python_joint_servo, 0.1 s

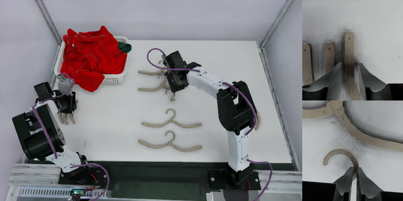R joints 31 119 91 -35 4 7, 406 -69 45, 41 17 -90, 39 -92 0, 8. L joints 29 90 41 -6 27 32, 322 418 21, 65 -14 -74, -21 -98 0, 25. Camera -156 15 947, 48 2 -87, 3 -100 -1
right.servo_j([0.549, 2.077, 1.589, -0.613, 0.075, 0.124])
right.gripper.move(0.008)
left.servo_j([0.504, 1.574, 0.712, -0.096, 0.468, 0.564])
left.gripper.move(0.025)

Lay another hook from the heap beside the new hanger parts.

right.servo_j([0.657, 2.083, 1.653, -0.645, 0.180, 0.319])
right.gripper.move(0.000)
left.servo_j([0.504, 1.574, 0.712, -0.096, 0.465, 0.563])
left.gripper.move(0.024)
